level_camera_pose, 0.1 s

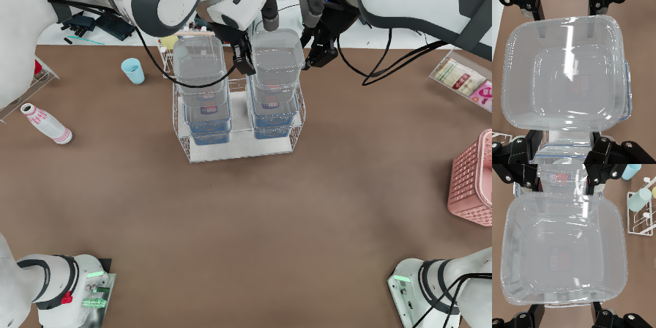R 136 471 490, -34 94 10, -11 -14 98, 57. L 8 471 477, 31 94 17, 12 14 -98, 57. Camera 909, 0 91 40, 100 0 0
R534618373466594510489486598057 L502618369531594517512514402057

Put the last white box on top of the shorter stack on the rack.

R534617372464593509488486598056 L501617369533593517511514402057
